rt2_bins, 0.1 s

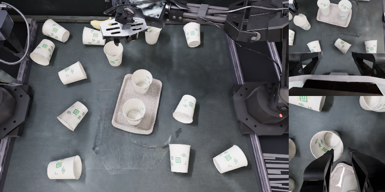R 229 46 110, 22 19 -96, 32 -94 -11, 25. L 14 272 279, 0 -48 -88, -100 -2 1, 63. Camera -244 0 711, 40 -5 -92, -2 -100 5

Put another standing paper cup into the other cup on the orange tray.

0 128 129 122 128 128 128 152 128 128 128 128 128 128 0
